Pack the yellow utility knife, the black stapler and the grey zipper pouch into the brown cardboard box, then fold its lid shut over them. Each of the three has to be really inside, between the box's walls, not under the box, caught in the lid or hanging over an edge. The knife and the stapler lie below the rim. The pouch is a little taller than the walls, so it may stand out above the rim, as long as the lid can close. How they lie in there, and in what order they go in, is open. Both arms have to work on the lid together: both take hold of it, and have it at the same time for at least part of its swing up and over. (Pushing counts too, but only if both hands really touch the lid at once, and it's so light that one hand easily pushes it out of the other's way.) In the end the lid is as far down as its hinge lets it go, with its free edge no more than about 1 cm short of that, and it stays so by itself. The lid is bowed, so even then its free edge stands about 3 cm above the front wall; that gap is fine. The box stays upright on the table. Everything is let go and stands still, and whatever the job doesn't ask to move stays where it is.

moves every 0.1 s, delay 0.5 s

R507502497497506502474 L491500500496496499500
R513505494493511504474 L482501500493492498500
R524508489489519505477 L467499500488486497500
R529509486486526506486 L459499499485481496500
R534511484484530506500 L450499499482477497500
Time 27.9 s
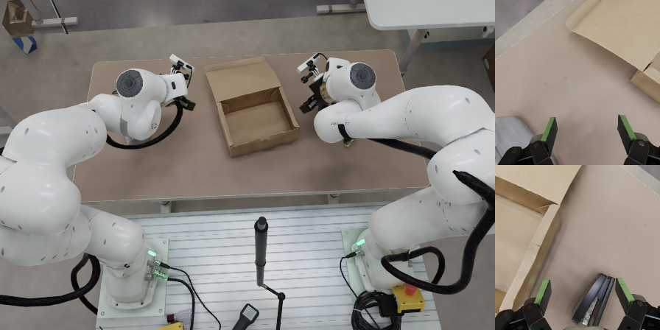C564 R554760440480587544576485563082e604645323 L444754439518586548586510449082e398646314

R534511484484531505500 L448499500481475498500
R535511484485531504500 L447501500480474500500
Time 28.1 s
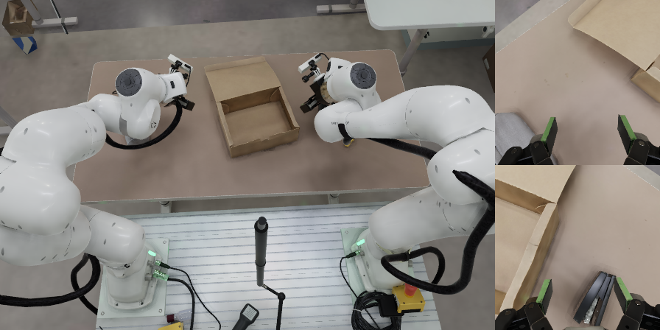C564 R555761439481588543580489558074e605645323 L441755439517587546588507453082e397646314

R534511484485532502500 L446501501481474501500
R534511484486533501500 L453500501484477503500
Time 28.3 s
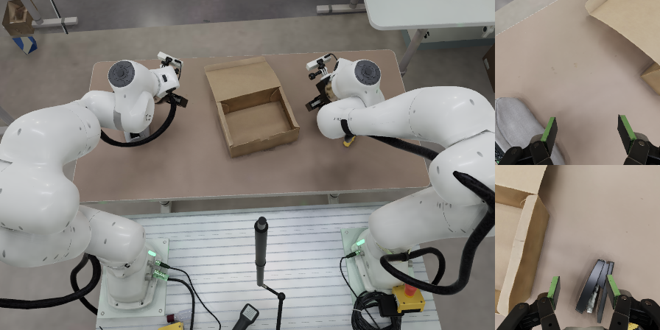C564 R561763437484591537589498545058e605645321 L434755439515591539593501464082e397646313

R535510485487533499500 L460499501487480503500
R532511486488530498500 L475500501492486503500
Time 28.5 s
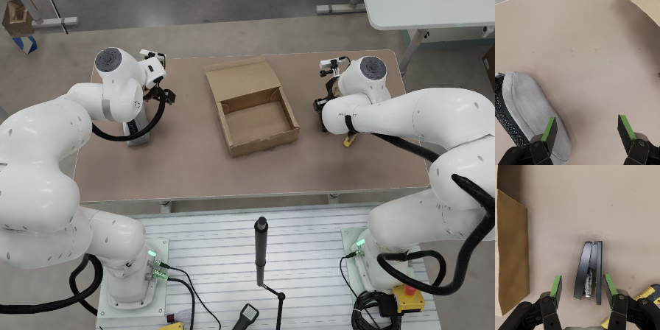C564 R568765433487595530597506523056e605645319 L423755438511595529598494482082e397646313

R529510488489527497500 L482500501495492502500
R519507493493519497500 L493500500498496501500
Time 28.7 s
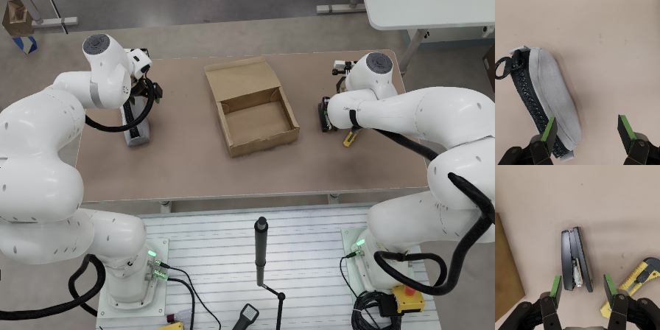C564 R576768430490597521599510498056e604645319 L411755438507598517600493502082e398646317

R513504495496512498500 L497499500
R505502497498505499500
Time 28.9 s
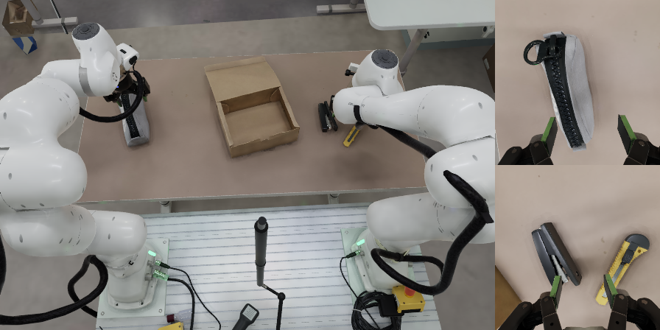C564 R581770427493599515597510479056e603645318 L403755438504600509599495516082e398646321

R503500499
hold
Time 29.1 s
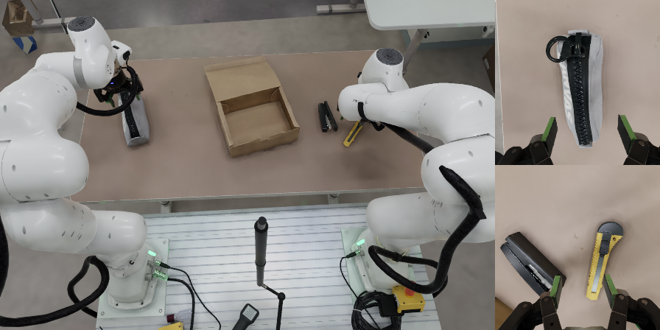C564 R590772423497600505587505451056e602645320 L397755438501600502596499529082e398646325

hold
hold
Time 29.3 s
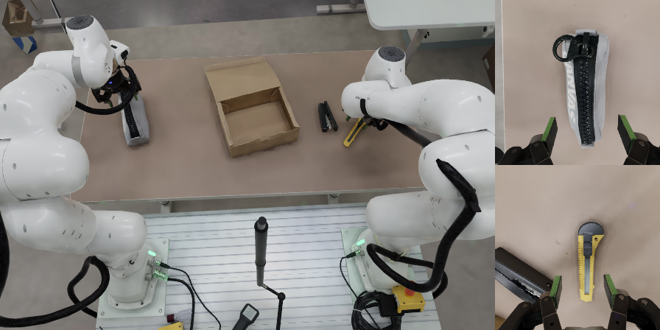C564 R593774422499600501581501441056e602645321 L395755438501600500595499531082e398646326

hold
R501509500
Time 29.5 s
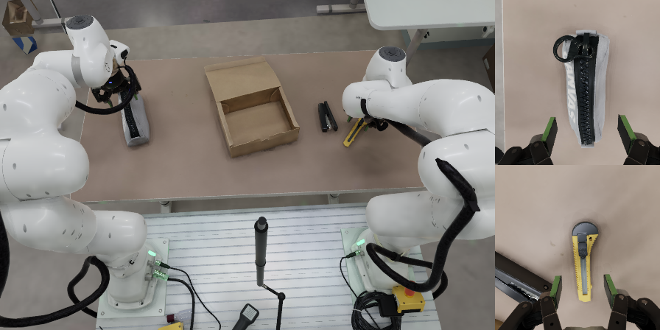C564 R594774421500600500579500439056e602645322 L395755438501600500595499531082e398646326

R502517500
R502521501
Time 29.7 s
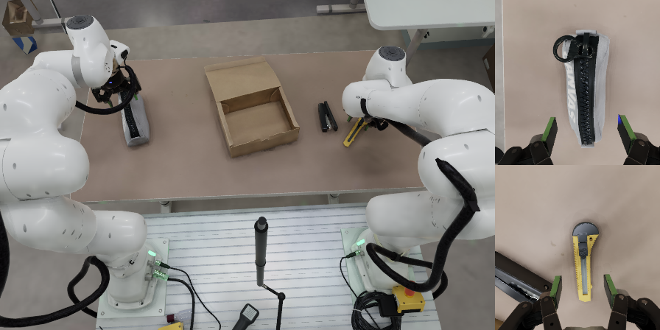C564 R594774421500600500579500439056e602645322 L395755438501600500595499531082e398646326

R501518501
R500511501
R500508500
R501505501501501500494
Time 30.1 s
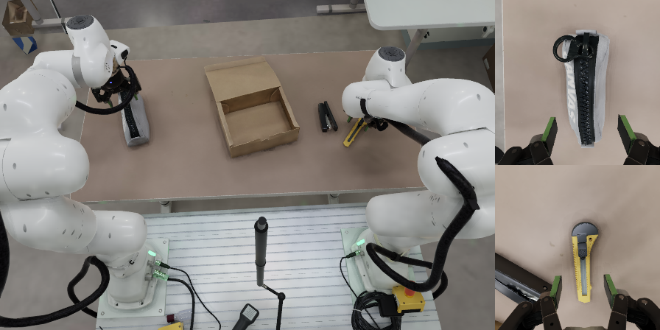C564 R594776421500600499579500439056e602645323 L395755438500600500595499531082e398646326

R501504500501501500494
R500503500500500500460
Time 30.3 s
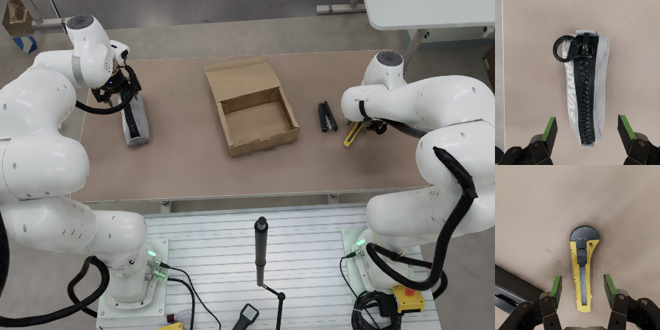C564 R595780421500600499579500439056e602645327 L395755438500600500595499531082e398646326

R500502500500500500460
R500500501500500500460
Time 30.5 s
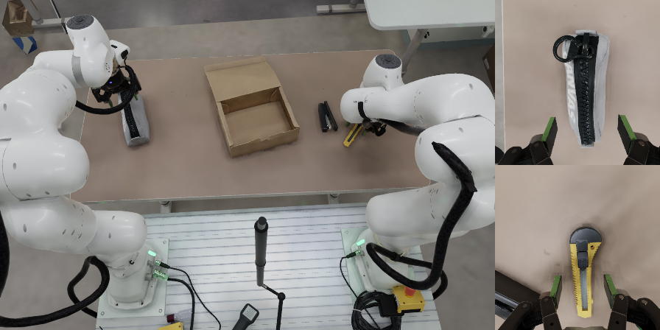C564 R595782421500600499579500439056e602645329 L395755438500600500595499531082e398646326

R500500500500500500463
R500500500500500500473
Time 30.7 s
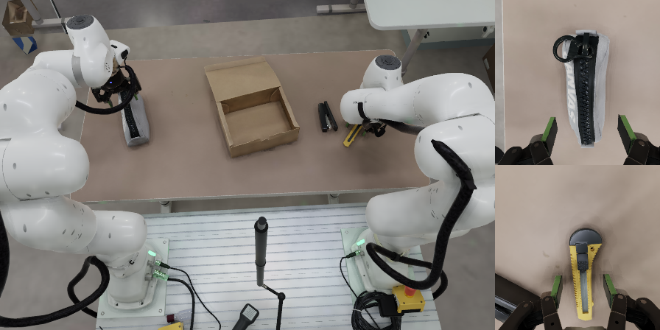C564 R595783422500600500579500438051e602645330 L395755438500600500595499531082e398646326

R500500500500500500476
R500500500500500500476
